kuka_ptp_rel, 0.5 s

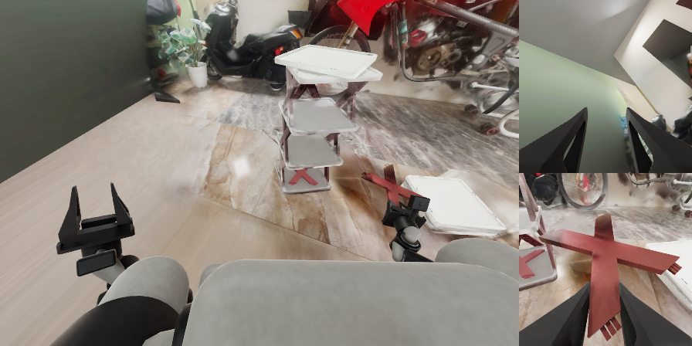R joints 36 1 35 -122 9 9 -20, 441 -430 191, 94 -27 -20, -28 -96 1, 32. L joints 51 5 47 -136 16 -63 -12, 255 361 488, 57 -4 82, 52 -75 -40, 46. Torso joints 11. Base. Camera 64 58 733, 70 2 -71, 2 -100 -1

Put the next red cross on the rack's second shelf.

R: GRIP(0.0)
L: GRIP(46.1)
SET_base({forward -10.3, left 22.7, turn_left 1.76})
